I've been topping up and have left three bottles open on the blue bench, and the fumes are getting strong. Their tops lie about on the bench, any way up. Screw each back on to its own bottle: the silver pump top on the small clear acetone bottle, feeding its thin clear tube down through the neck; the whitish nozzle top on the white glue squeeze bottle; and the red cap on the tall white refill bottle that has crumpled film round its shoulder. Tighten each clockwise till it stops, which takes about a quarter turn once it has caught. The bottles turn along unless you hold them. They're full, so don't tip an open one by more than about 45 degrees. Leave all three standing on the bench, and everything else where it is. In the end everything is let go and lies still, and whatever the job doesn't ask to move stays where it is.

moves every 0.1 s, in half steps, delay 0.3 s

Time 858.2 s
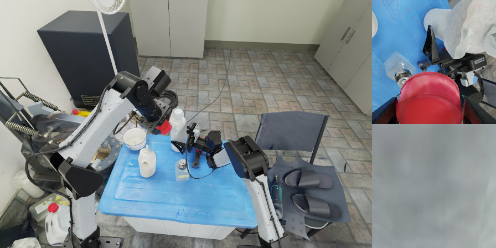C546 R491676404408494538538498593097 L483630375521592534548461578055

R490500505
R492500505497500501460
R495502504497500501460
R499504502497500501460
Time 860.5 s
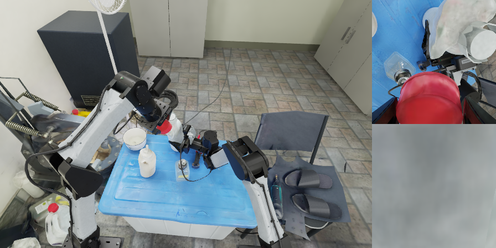C546 R487675401407497538537480591073 L483630375521592534548460578055

R494504477523500484490
R495506478521500483490
R498506482517500485490
R499506483513502487490
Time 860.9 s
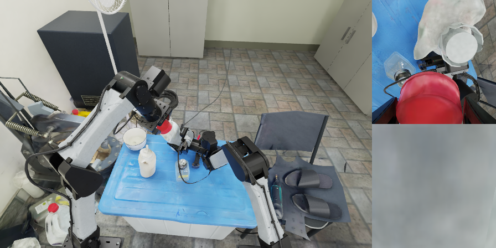C546 R485675399407499537536470588073 L483630375521592534548460578055

R502506487508502491490
R504506491505502492490
R505506492504502493490
R505506492502502494490
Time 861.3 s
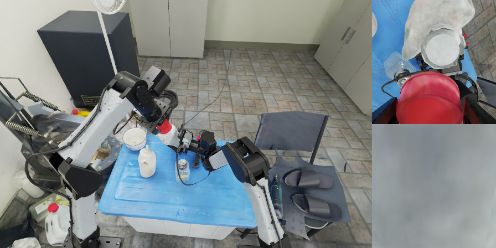C546 R484675397407500536534461586073 L483630375521592534548460578055

R505506492502502494490
R506506494
R508504495
R507504497
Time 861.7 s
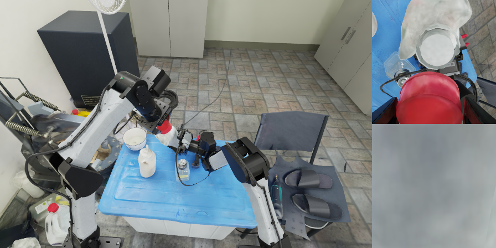C546 R483675397407500537534459585073 L483630375521592534548460578055

R505506496
R502506497
R501504498
R499504497
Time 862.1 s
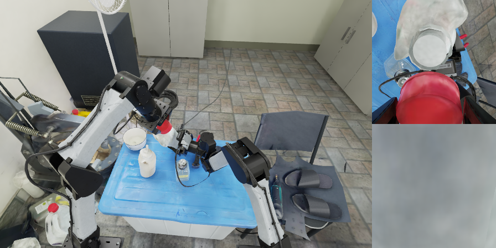C546 R484675396407501538534457584073 L483630375521592534548460578055

R499504497
R499504497
R501504498
R499504497
R499504497
R499504497
R499504497
R499504497 L492508509498496499490
R499504497 L484518518499494497490
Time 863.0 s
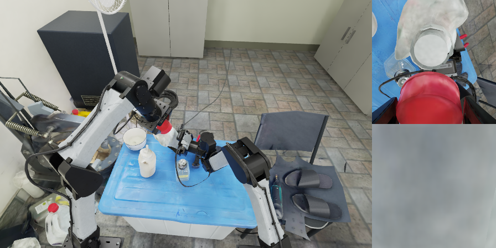C546 R484675396408502538534457584073 L483630375521592534548460578055

R499504497 L479530529498492496490
R498504496 L483534534500492493490
R498504496 L497518527501496491490
R498502496 L509518523503498492490
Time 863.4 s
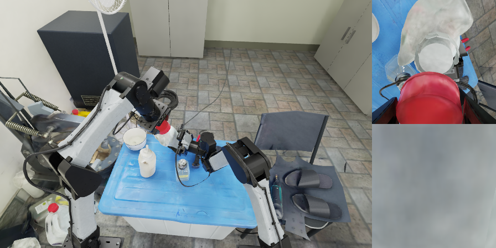C546 R484675396408502538534458584073 L480633376519592533546462580055

L517516518503502492490
L516518513502502494490
L513524509
L509530504494502498490
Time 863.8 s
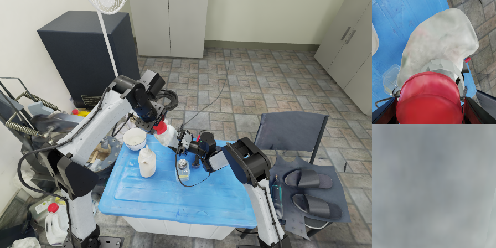C546 R484675396408502538534458584073 L477637380518592534542462582055

L509530501494502498490
L507522497494502498490
L507522497493502500490
L505522496492502502490
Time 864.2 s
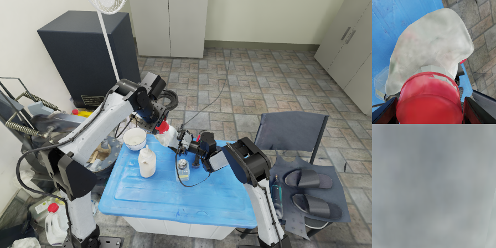C546 R484675396407502538533458584073 L479640383520591536542459581055

L505528496492502502490
L505528496492502502490
L505530496489502502490
L507534497489502502490
L507534497489502502490
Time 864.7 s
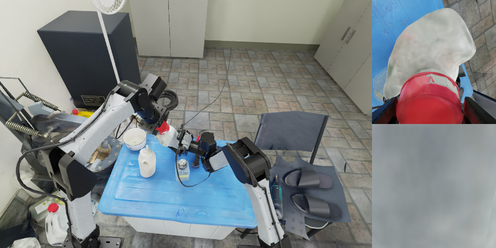C546 R484675396407502537533458584073 L479641383521591536542459581055

L505534496489502502490
L505532496489502502490
L507532497489502502490
L505532496488502504490
L505532496488502504490
L505532496488502504490
L504532498488502504490
L504530498490502505490
L504530498491500503490
L504530498490500505490
L504530498490500505490
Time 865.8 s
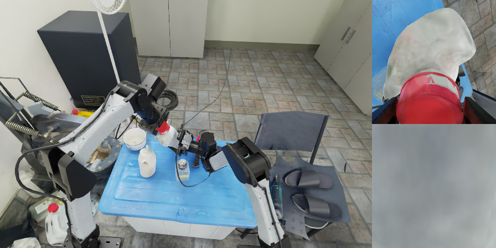C546 R484675396407502537533458584073 L480641383521591536541459581055

L504530498491502506490
L504530498492500505490
L504530498492500505490
L502530497490500505490
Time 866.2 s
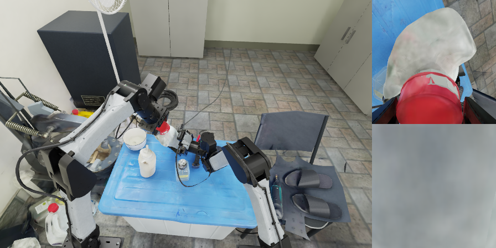C546 R484675396407502538533458584073 L480641383522591535541459581055

L502530497490500505490
L502532497490500505504
L502532497490500505500
L502532497497526515500
L502532497503552525500
L502532497507574533500
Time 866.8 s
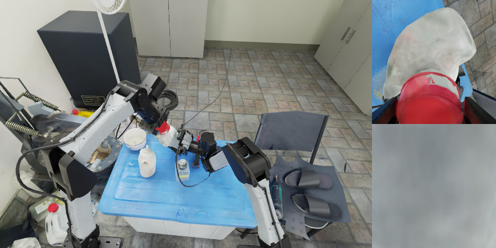C546 R484675396407502538533458584073 L480641383522591535541459581055

L502530497509584537500
L501526496506564528500
L500522493501542520500
L500522493497524512500
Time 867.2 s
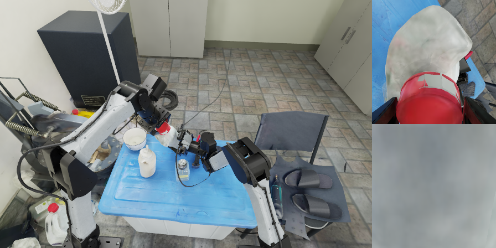C546 R484675396407502538534458585073 L480642384521591535561459568055

L500522493495514511500
L500522493495508508500
L498522492493506507500
L498522492493504507500
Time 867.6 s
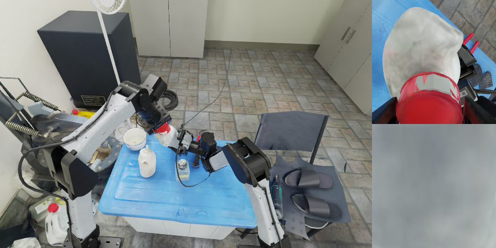C546 R484675396407502538534458585073 L481642384522591535576462552055

L497522493493504507500
L498522492491502506500
L497522493491502506500
L497522493492502505500
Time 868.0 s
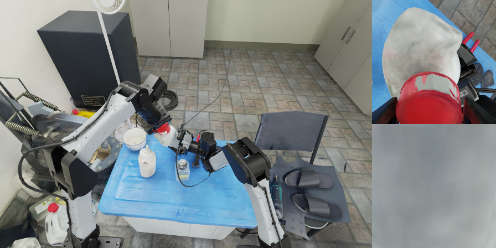C546 R484675396407502538534458585073 L481642384522591535577462551055

L498522492492502505500
L498522492492502505500
L500514493495502504500
L501508496499502502500
L501508496506530513500
L501508496513558525500
L499508494519582534500
L499510494520594539500
L497510493522600543500
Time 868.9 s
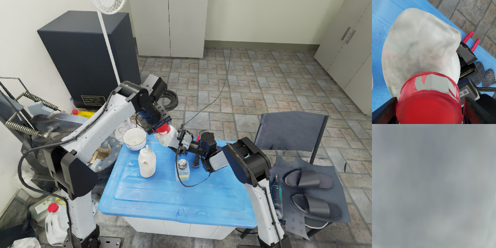C546 R484675396407502538534458585073 L481642384522591535581463545055

L497510493524604544500
L496510495524604544500
L496510495524604544500
L497510493523604546500
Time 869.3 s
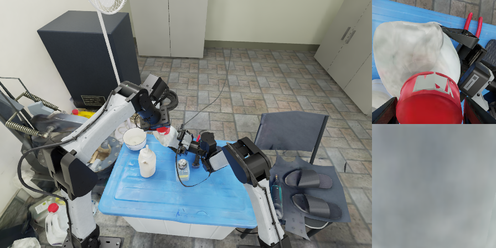C546 R484675396407502538533458584073 L481642383523591536597475504055

L495510492523604546500
L496510495524606547500
L495510497526606545500
L495510497518578535500
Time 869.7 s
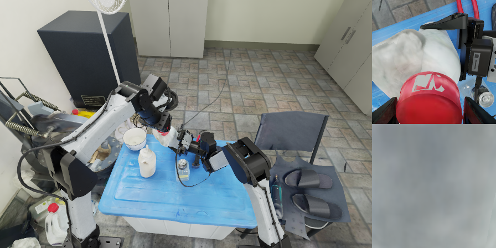C546 R484675396407502538533458584073 L482642383523590536589495455055

L495510497511552526500
L496510495507538519500
R499502494 L493508496509534520500
R499502494500494500490 L494510494507532519500
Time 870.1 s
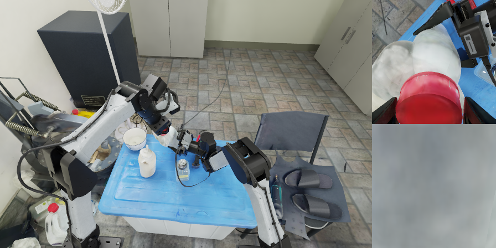C546 R484675396408502539535458584073 L481643383524590536567511427055

R499502494500494500490 L494510494507532519500
R499502494500494500490 L494510494507530519500
R499502494500494500490 L494508494507528519500
R499502494500494500490 L494508494505526518500
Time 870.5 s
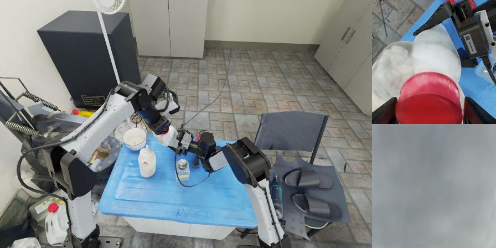C546 R484675397408502540535458584073 L481643383525590536565512425055

R499502494 L494508494505524518500
R499502494 L494508494505522515500
R499502494 L493508496503520514500
R499502494 L493508496502514511500
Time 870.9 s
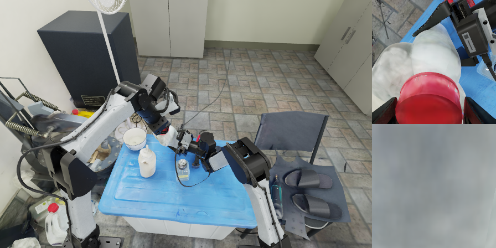C546 R484675397408502539535458584073 L481643383525590536562514423055

R499502494 L493508496502508508500
R498502496 L493506496509538520500
R498502496 L495506497515568531500
R498502496 L494506498514564530500
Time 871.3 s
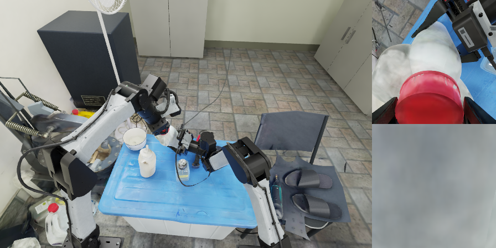C546 R484675397408502538534458584073 L481643383524590536555518419054

R498502496 L494504498511550524500
R498502496 L496504499508536517500
R498502496 L497504498506528513500
R498502496 L497504498506526513500
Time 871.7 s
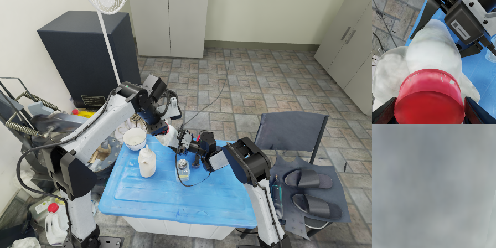C546 R484675397407502538534458584073 L481643382524590536540524412055

R498502496 L497504498506524513500
R498502496 L497504498504522512500
R498502496 L496504499504520512500
L496504499505518510500
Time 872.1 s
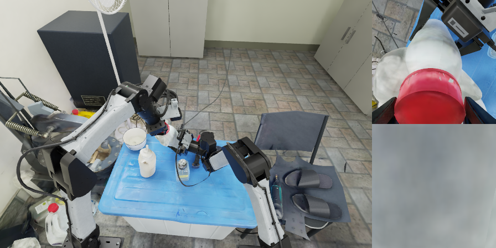C546 R484675397407502538534458584073 L481643382524590536536526410055

L497504498503518509500
L496504499503518509500
L496504499503516509500
L497502498503514509500
